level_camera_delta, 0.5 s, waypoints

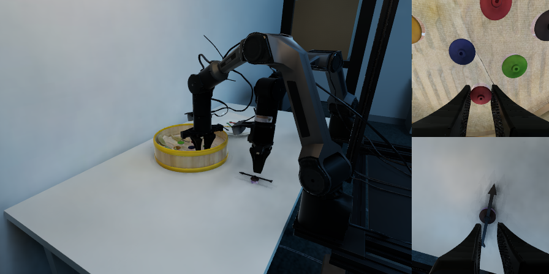R 149 352 623, -8 99 -12, 34 14 93, 20. L -11 358 742, 0 100 -1, 89 0 46, 23. Camera 399, 0 38 92, 100 0 0

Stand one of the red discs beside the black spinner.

R553487691508487497501 L509457498500500500496
